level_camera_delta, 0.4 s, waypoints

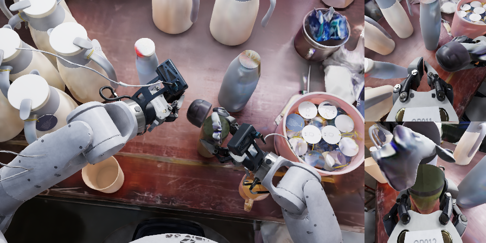R 95 738 247, -78 12 62, 62 0 78, 74. L 17 670 308, 68 49 54, 56 12 -82, 0. Camera 874, 3 94 34, 100 -3 0

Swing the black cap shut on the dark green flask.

R501510500498500498459 L517500488500501499500
